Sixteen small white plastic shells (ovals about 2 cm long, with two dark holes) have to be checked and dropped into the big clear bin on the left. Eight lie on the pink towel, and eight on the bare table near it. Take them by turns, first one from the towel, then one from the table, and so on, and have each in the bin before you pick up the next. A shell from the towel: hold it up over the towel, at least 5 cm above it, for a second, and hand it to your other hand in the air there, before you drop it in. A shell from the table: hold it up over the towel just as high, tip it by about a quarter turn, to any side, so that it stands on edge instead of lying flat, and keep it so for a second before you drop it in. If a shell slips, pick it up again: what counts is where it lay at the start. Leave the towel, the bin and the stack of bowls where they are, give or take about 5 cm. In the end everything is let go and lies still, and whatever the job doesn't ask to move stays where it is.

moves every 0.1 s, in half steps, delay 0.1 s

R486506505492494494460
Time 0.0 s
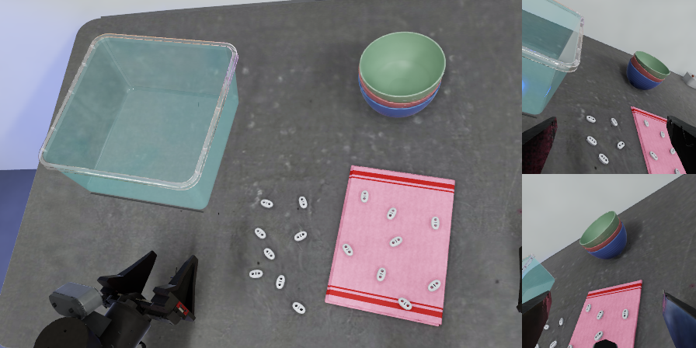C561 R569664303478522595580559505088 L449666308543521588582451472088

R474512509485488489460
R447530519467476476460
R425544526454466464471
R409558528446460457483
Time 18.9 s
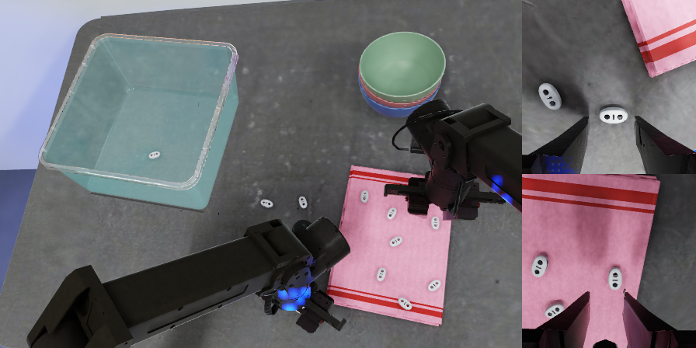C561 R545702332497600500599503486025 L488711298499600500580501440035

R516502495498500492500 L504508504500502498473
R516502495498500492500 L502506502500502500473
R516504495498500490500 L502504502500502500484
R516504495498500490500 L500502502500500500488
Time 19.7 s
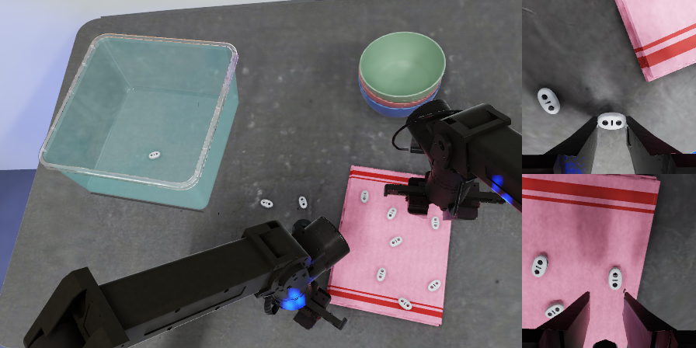C561 R545702332497600500599503486025 L490706300511599508580496439021

R516504495498500490500 L560428551555500433490
R516502495498500490500 L569432559559500427490
R518502495498500490500 L567430559561500427490
R518502497498500492500 L565424559561500427490
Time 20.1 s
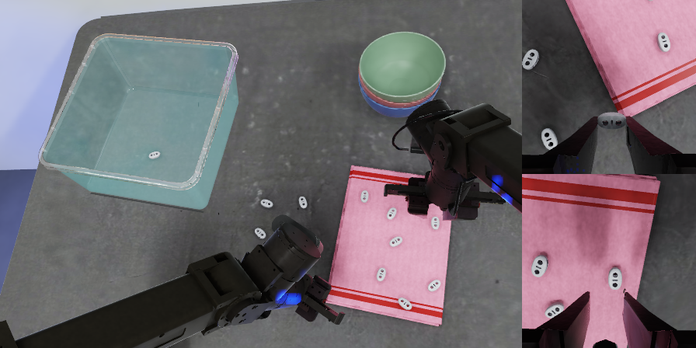C561 R545702332497600500599503485025 L500695308550578538575484436021

R518504497498500492500 L561420557557498429490
R516504495498500492500 L559418553555498431490
R516502495498498492500 L554416547553500435490
R516502495498498490500 L548418544551500440490
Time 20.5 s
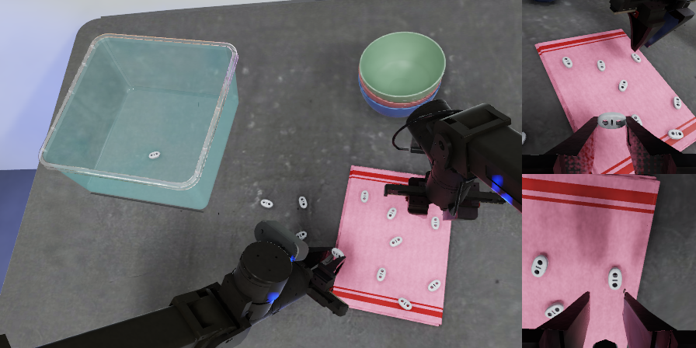C561 R545702332497600500599503486025 L508687315570544556569476432021

R516504495498500490500 L538426536544500448490
R516504495498500492500 L529434529536500456490
R516502497498500492500 L519448519527500469490
R516504495498500490500 L511462512519500479490
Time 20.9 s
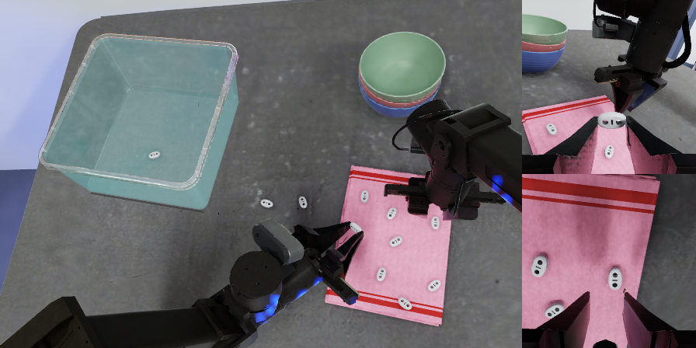C561 R545702332497600500599503486025 L514678320578513562563474427021

R516504495498500492500 L504476506512500489490
R516502495498500492500 L500486504508500494490
R516502495498500492500 L498492502
R516504495498500490500 L498494502
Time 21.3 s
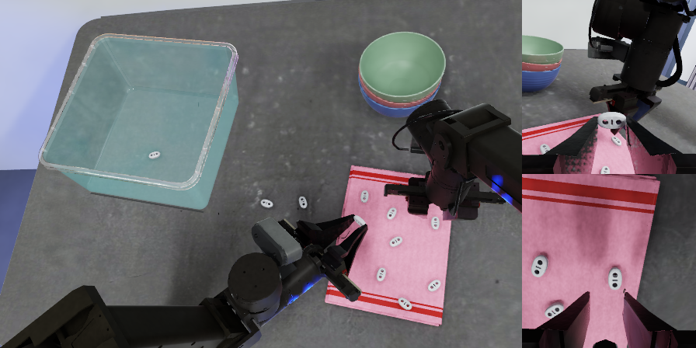C561 R545702332497600500599503485025 L515676321578507562561474426021

R516502495498500490500 L500492502
R516502495498500492500 L500494502
R518502495498500492500 L500494502
R516502495498500492500 L500492502
R516504495498498492500 L500492502
R516504495498498492500 L500492502
R516502495498500492500 L500492502
R516502495498500492500 L500492502
R516502495498500492500 L500494502
R516504495498500490500 L498494502
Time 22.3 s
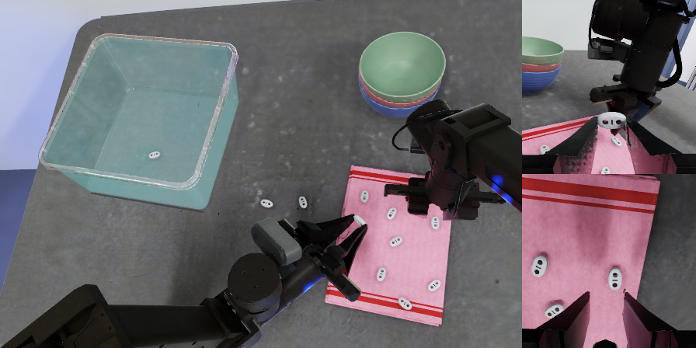C561 R545702332497600500599503486025 L515675321578506562561474425021

R516504495498500492500
R516502495498500492500
R516502495498500492500
R516504495498500492500
R516504495498500492500
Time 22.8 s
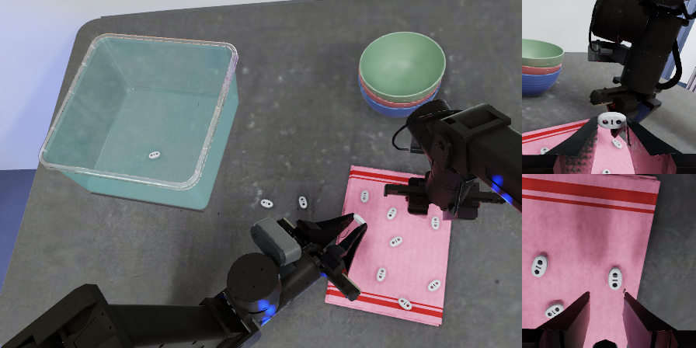C561 R545702332497600500599503486025 L514675321578506562561474425021

R516502495498500492500
R516502495498500492500
R516502495498500492500
R516502495498500492500
R516502495498500492500
R514502497498500492500
R510502498
